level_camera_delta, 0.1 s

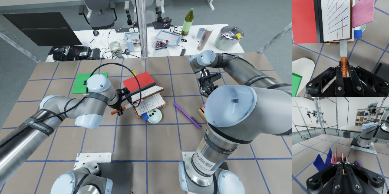R 429 640 263, 42 42 -80, -88 0 -47, 3. L -188 613 199, 0 100 0, 43 0 -90, 21. Camera 810, -4 91 42, 100 5 0

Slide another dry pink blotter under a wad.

R499481501500500499497 L500500500500500500479
